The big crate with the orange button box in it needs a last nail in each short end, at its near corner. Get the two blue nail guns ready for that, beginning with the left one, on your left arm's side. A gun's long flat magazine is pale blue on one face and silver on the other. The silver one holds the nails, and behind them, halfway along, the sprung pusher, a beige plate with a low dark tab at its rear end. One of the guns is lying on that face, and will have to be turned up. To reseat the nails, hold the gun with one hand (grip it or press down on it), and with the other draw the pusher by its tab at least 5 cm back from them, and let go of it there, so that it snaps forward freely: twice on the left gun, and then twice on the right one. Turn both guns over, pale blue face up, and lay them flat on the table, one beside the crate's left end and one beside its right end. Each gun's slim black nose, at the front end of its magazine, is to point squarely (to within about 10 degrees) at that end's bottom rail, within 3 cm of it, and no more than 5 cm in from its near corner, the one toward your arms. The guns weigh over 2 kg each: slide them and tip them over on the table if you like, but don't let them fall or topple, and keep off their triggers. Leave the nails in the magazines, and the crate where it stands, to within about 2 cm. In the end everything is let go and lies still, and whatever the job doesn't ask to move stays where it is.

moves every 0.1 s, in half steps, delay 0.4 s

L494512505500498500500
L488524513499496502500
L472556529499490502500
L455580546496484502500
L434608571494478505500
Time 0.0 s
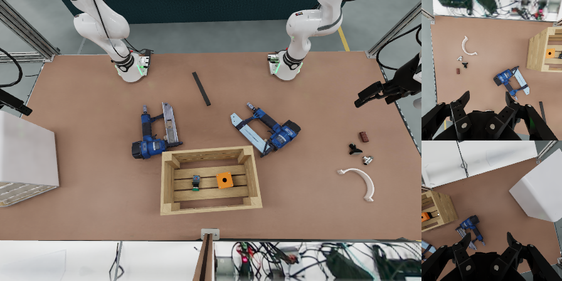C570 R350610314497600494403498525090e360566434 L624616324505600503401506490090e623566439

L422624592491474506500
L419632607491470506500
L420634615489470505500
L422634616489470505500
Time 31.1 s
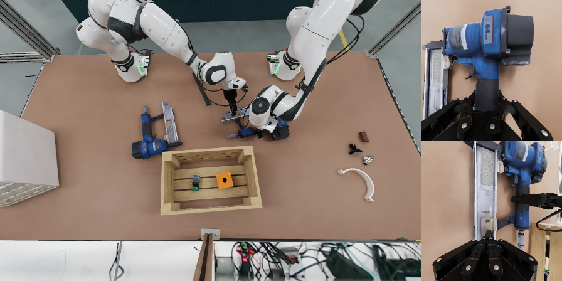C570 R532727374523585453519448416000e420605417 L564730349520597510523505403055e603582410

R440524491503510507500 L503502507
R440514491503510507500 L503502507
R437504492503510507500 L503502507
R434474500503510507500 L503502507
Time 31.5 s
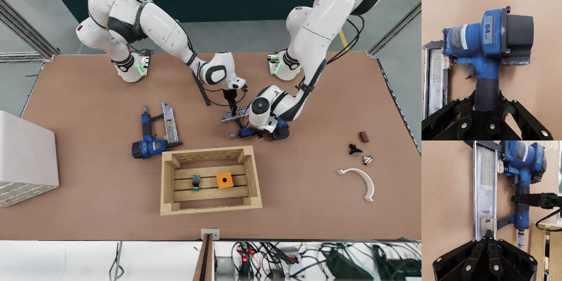C570 R531727374523585452519448417000e420605417 L564730349520597510523505403055e603582410

R432444506504512505500 L503502507
R418406518505518506500 L503502507
R406376531510526507500 L503502507
R376368539514536508500 L503502507e488500506
R350372538517544507500 L503502507e487500508
R318394525520550507500 L503502507
R297414509521552508500 L503502507
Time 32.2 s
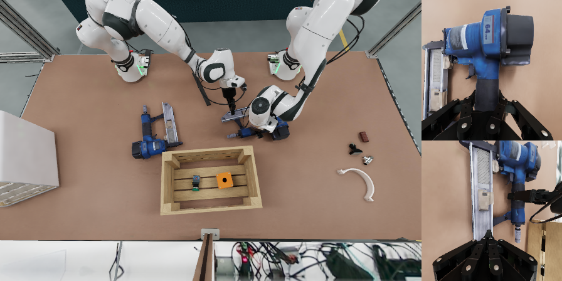C570 R528719374520586453514450415000e415598419 L564730349520597510523505403055e603582410

R283436497523556506500 L504494505500502500490
R279448489522556503500 L504488505499502504490
R281458486522556501540 L505472503496502512490
R284464486520556500540 L507454505494502518490
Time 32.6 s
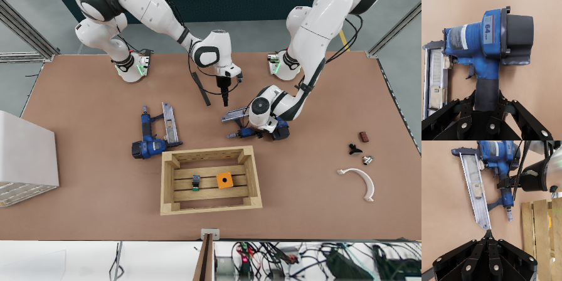C570 R512702377510590458495458409000e403584424 L564730349521597510524505403055e602582411

R290470485520556497540 L519440501493502524490
R292474484519556494540 L532424496490502527490
R295480481517556490540 L560420481490500527490
R297484478515556489540 L584418469488498523490
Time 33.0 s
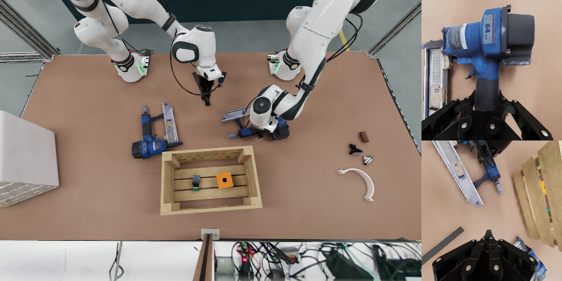C570 R488696372500594466473468409008e391574430 L564730349518598509524505403055e603581412

R299490475514556488533 L614424451489496519490
R303494477515556486520 L630430438487494515490
R307502475513558485507 L627428436484496518490
R311508476513558482500 L617424436481496523490
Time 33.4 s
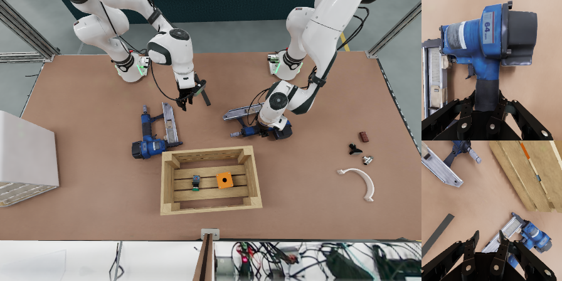C570 R458692366495598479445480419067e379567440 L570726349502600507527506404055e609576416

R317522475513558482500 L594412451476502534490
R324532475511556481500 L576400466470506542490
R343550479510556480500 L559388483465512549490
R361566482508554481500 L552382496463514552490
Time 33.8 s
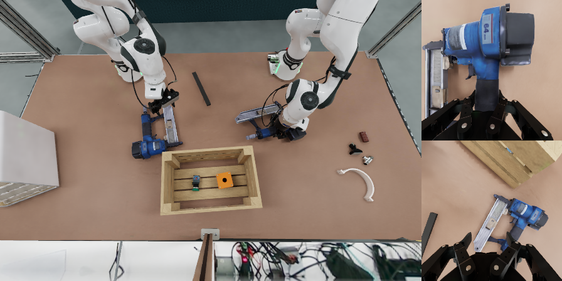C570 R431692358497599487423490436088e371565446 L590722343492600504533507406055e617573421

R401568493507544483500 L550380502463516555490
R436568501507534487500 L551380504463516559490
R468550507506522492500 L559386503463516562490
R486532512505514493500 L568396502463514562490
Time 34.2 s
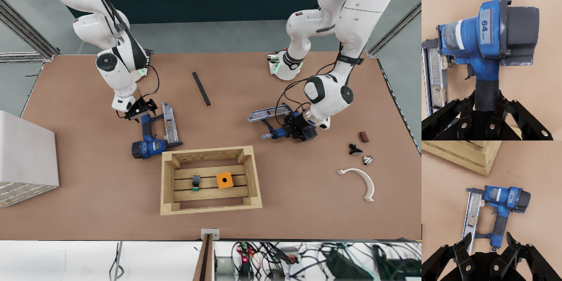C570 R407698350503600492409500459088e367564445 L601715342467594493533504406055e623569428

R494516515503510495500 L577408499465512563490
R495504514502508497500 L586420497466510564490
R495502514502506497500 L593434493469508564490
R495502514502506497500 L598448487472508566490
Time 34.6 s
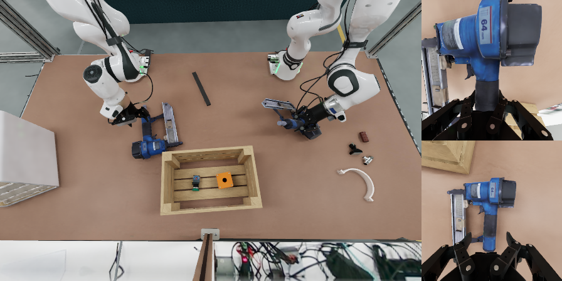C570 R399706349506600493405504470088e367565440 L609704347439577484526501403055e628567435

R492502514502506497500 L596462480476508561490
R492500514 L592474477479510556490
R492500511 L576484473483512542490
R495496507 L563492471485512528490
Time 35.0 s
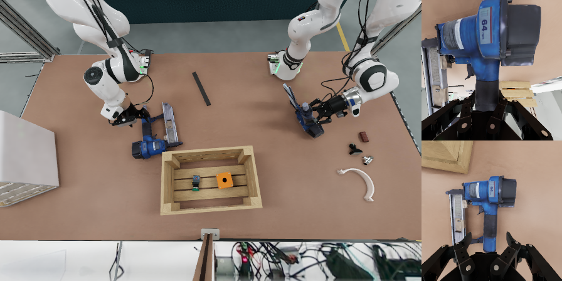C570 R400706349507599493404505472088e367565439 L621695353417551476524495403055e637569433

R498494503 L542498469488512513490
R500492503 L529502467488510503490
R500494503 L520504468490510497490
R500496503 L518504471490510493490
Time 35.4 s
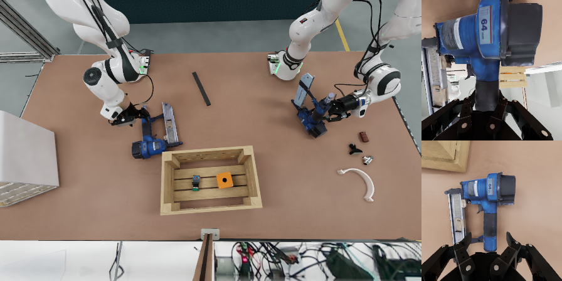C570 R399707350508600494404506474088e367565439 L631692355407524474526495404055e649575423

L518504471490508493490
L518504471490508493490
L518504471492508494490
L518504471492508494490
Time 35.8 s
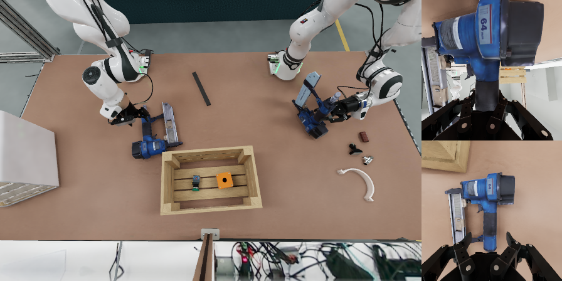C570 R398706350508599494404506474088e367565440 L632691355406520474525495403055e652579420

L518504471492508494490
L515502489492504501490
L511500508494500508490
L522500513490502515490
L533498516488502521490
L535498513489504522490
L535498510490506520490
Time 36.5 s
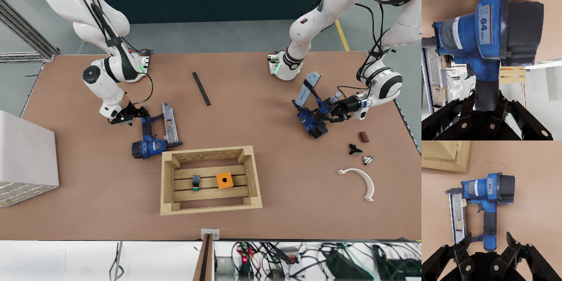C570 R398706350508599494404506474088e367565441 L633691355405519474526495403055e653579420

L527500504494506515490
L519502501496508509490
L513502499499508504490
L508504499499510502490
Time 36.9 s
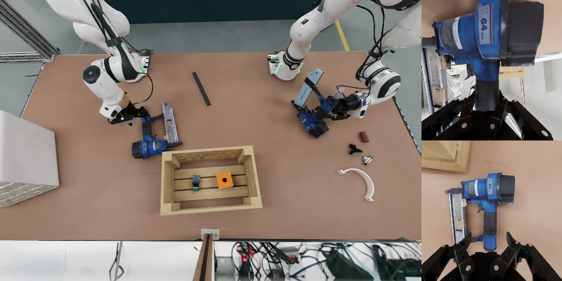C570 R398706350508599494404506474088e367565441 L636691358405510471528490405055e657582419

L507504497500510500530
L507504497500510500530
L507504497500510500530
L505502496500508500525
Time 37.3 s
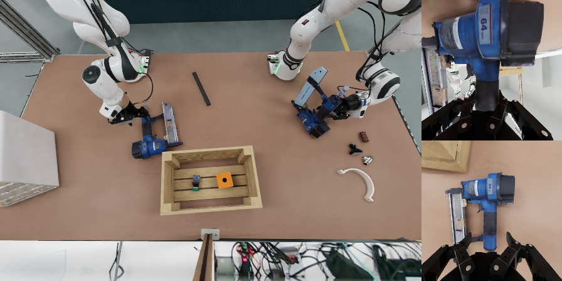C570 R398706350508599494404506474088e367565441 L637691358405506470529490405055e660584417

L502500497501510496511
L500498500503514492500
L499496502506526485500
L498494503506538477500
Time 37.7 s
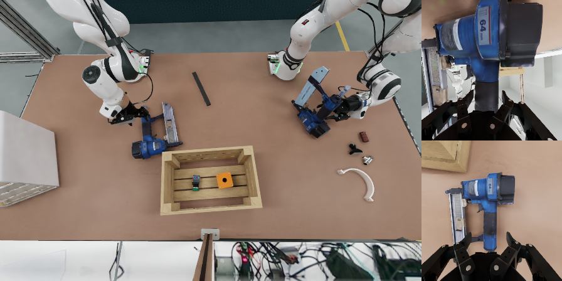C570 R398706350508599494404506474088e367565441 L638691358404506473526490404085e660585416

L499492502507550473500
L499490502508560471500
L500490503507572476500
L502494504507580480500
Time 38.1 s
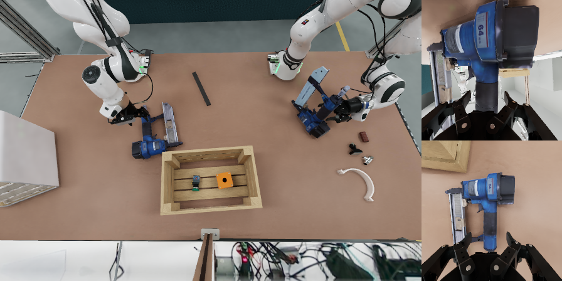C570 R398706350508599494404506474088e367565441 L639692359402511485514491401085e660586415

L506502502505586486500
L507508500507590490500
L510512497507592493500
L512512497506594495500
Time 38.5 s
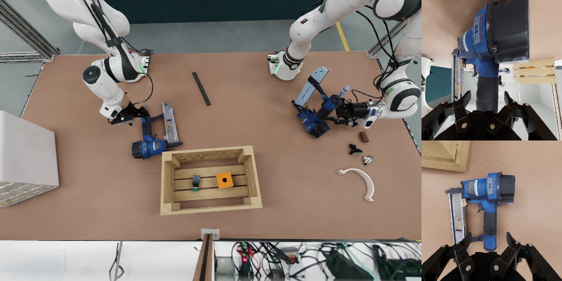C570 R398706351508599494404506474088e367565441 L639690362405524521478495403085e656588410

L515510493505596496500
L515506493504596498500
L516502492506596499500
L514500490504594501500
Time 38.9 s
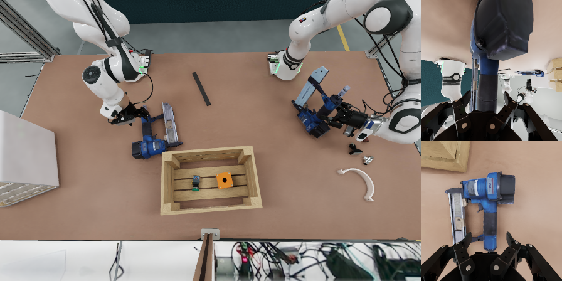C570 R398706350508599494404506474088e367565441 L639690364428527563435503424085e653597399

L514498490504594501500
L513496492506594502500
L512494494507594500500
L511492495509594501500
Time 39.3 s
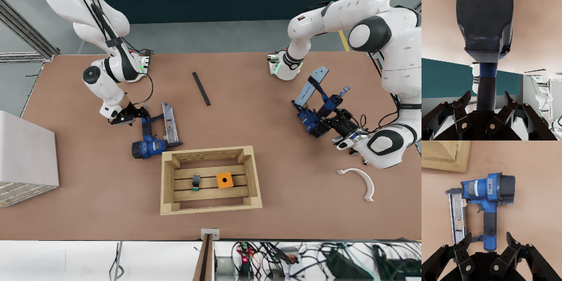C570 R399706350508599494404506474088e367565440 L642691364470526592406508467085e644606390

L510492503512594501500
L515494510512592501500e420434533
L520494520510586503500e435418547
L529488528509582504500
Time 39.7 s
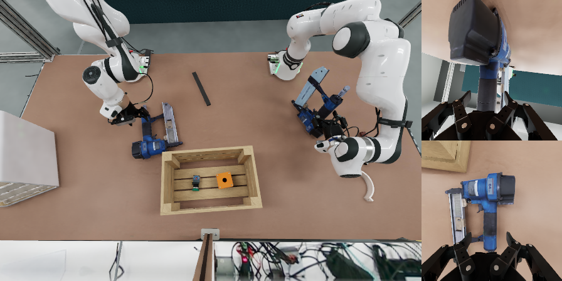C570 R399706350508599494404506474088e367565440 L645692362518522596402512516085e632609385

L537484534509574504500
L542482537508566506500
L539482538505552506500
L533484536505540506500
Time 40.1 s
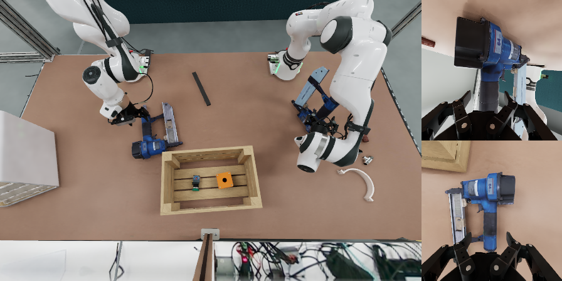C570 R399706350508599494404506474088e367565440 L646693359559516579420513558085e622605387

L524484532505526506500
L516486526505516506500
L510488520504510508500
L507490517504508508500
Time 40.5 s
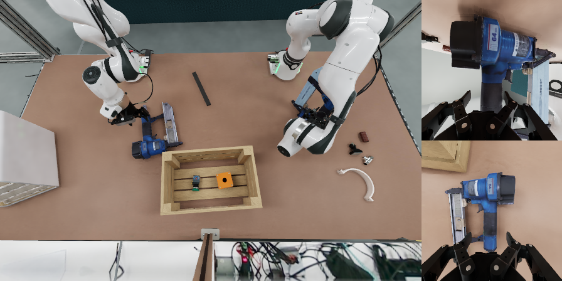C570 R399706350508599494404506474088e367565440 L650693361579513560439513578085e618598392

L506490516504506508500
L506490516504506508500
L506490516504506508460
L505490513504504505460
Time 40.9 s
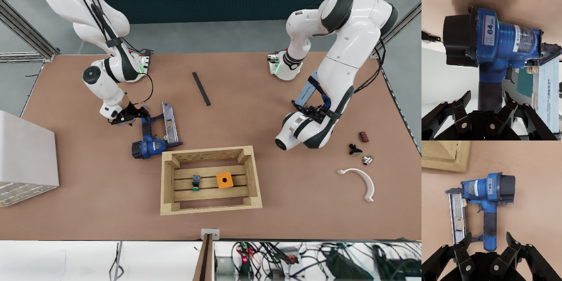C570 R399706350508599494404506474088e367565440 L651692362582513556442513581085e618594394

L505494511502502501460
L503498507500500500460
L502502501501500498460
L500502500501498498460
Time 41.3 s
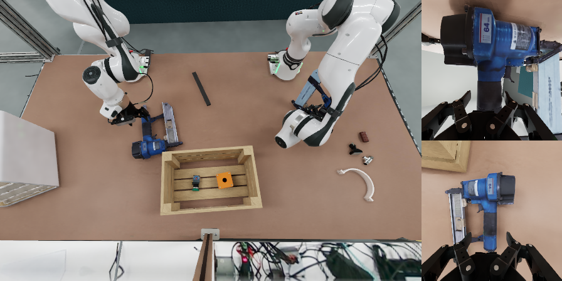C570 R399706350508599494404506474088e367565440 L652691364583515554444510582069e618592396

L500502500501498498460
hold
L507504505498498503490
L516506509496500509490
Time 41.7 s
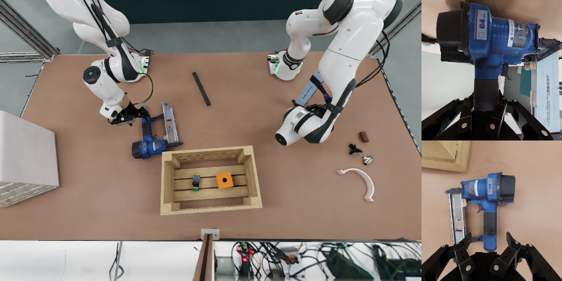C570 R399706350508599494404506474088e367565440 L652691364583515553445510583055e618590398

L534510522487500522490
L552512534478502534490
L571516548468504548490
L584518558461506558490
L587522564456506562490
L584524565455506563490
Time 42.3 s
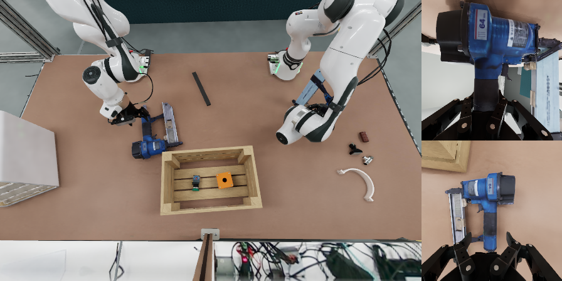C570 R399706350508599494404506474088e367565440 L654691365583521552445509583055e620585403

L580528560457506563490
L575530553460508563490
L567532548464508560490
L561530541467508560490
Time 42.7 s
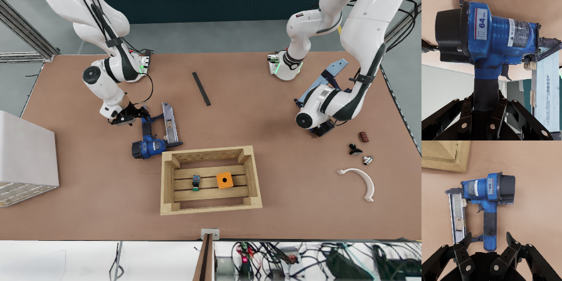C570 R399706350508599494404506474088e367565440 L667695373573553543445508583055e625572423

L555532537470510560490
L553536533471510558490
L547538524472508556490
L546540515470506555490
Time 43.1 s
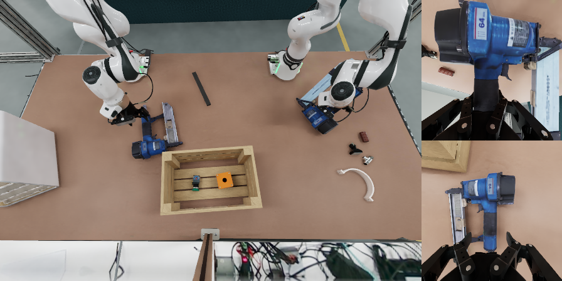C570 R399706350508599494404506474088e367565440 L678705379552581527446507584055e627565442

L530534497475500546490
L518530481478494538490
L489520460485482524490
L463508439488474516490
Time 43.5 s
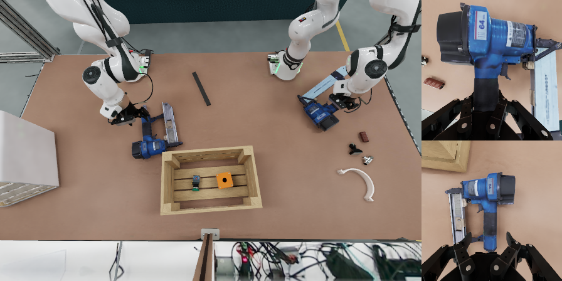C570 R399706350508599494404506474088e367565440 L684714385522597512448502586055e631564447

L436498415491466509490
L418492397494462505490
L411488387493456503490
L408486385493454503490
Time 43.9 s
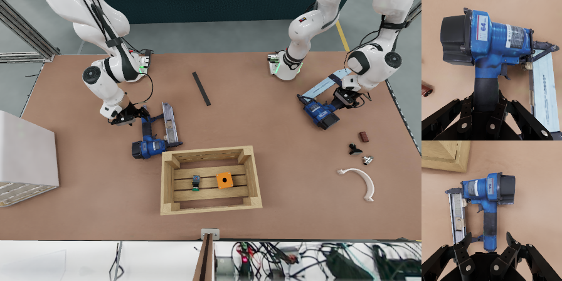C570 R399706350508599494404506474088e367565440 L683720387505600504444499583055e635565444

L407484382493452503490
L407484382493452503490
L402482383493448503490
L395482386494446501490
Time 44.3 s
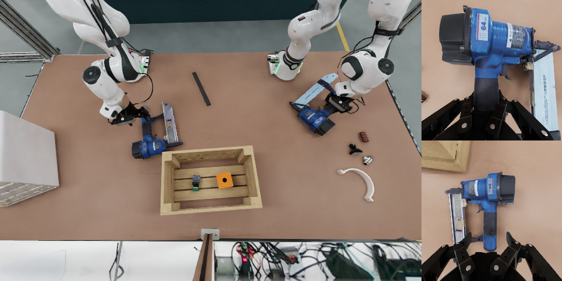C570 R399706350508599494404506474088e367565440 L670722378502600504431498573055e634566440

L381482391496442499490
L368482396496440499490
L353480400498438499490
L343480403501436498490
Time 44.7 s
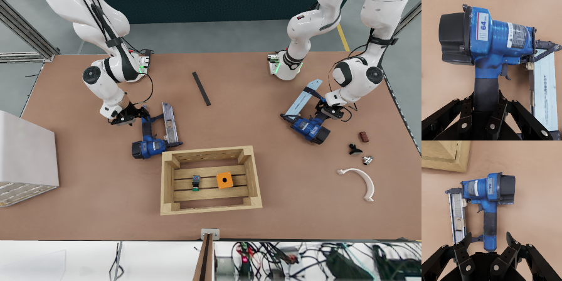C570 R399706350508599494404506474088e367565440 L655723367501600503418499557055e631567436

L337480398501436498490
L334480391502436497490
L347480391501440498490
L358482389501444498490
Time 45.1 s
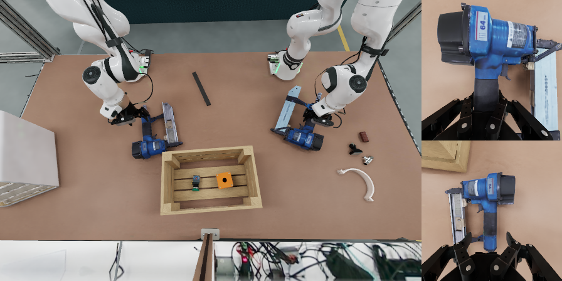C570 R399706350508599494404506474088e367565440 L635723359501600504405499530055e627568431

L391484402500456500490
L417484413500466500490
L448484431499476502490
L468482445498484503490
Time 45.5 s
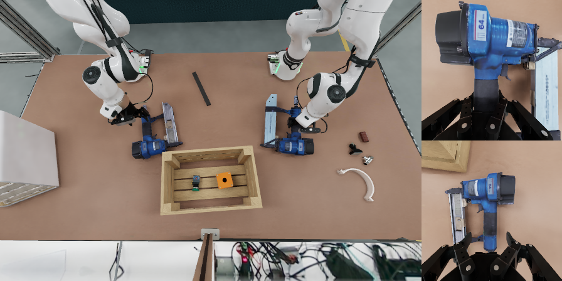C570 R399706350508599494404506474088e367565440 L612722350501600507400501502055e622570425

L481480454496488502490
L482478460496488502490
L484478461496488502490
L484478461496488502490
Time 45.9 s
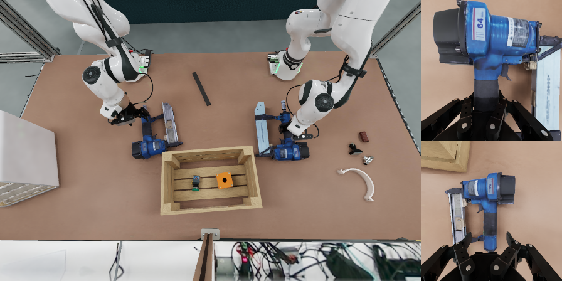C570 R399706350508599494404506474088e367565440 L604723344501600508400502492055e620573420

L485478462496490502490
L489482467496494502490
L492486477
L494494491
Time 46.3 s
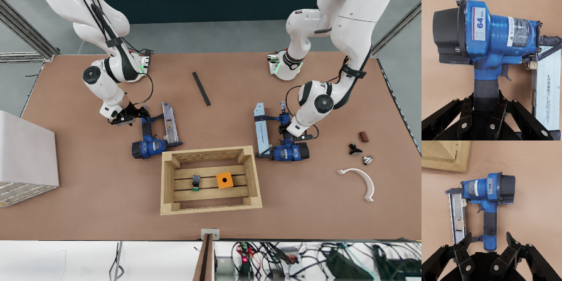C570 R399706350508599494404506474088e367565440 L603723343501600508401502490055e619573419

hold
L500500507
L500502507
L500502507
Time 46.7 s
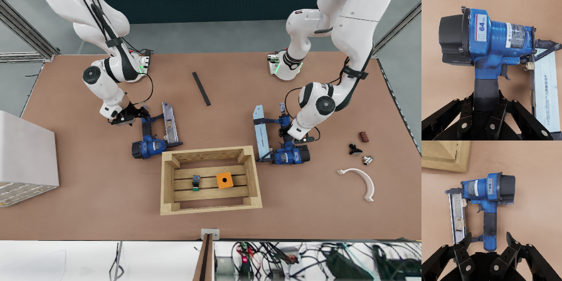C570 R399706350508599494404506474088e367565440 L602720339500600506401501486055e619573419

L493504507
L485508507496504502490
L471518509493506503490
L457528511489510502490
L450538516488510503490
L450544518488512503490
L462544522490510503490
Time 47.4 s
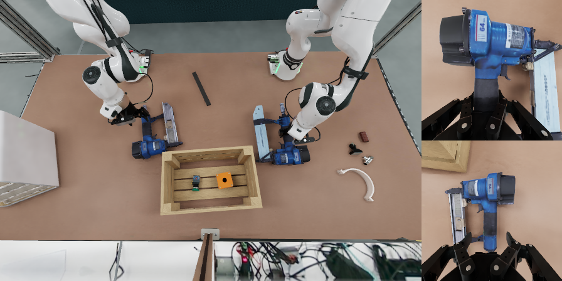C570 R399706350508599494404506474088e367565440 L601721338500600506401501486055e619574418

L477542523493506503490
L487536522494506501490
L492532521494504501490
L493528520493504500490
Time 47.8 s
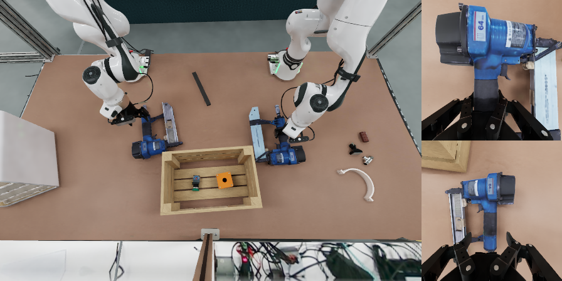C570 R399706350508599494404506474088e367565440 L595725339497600500401497490055e618575417

L494526518493504500490
L494524518494504498490
L496522517497506498490
L496518517497506498490
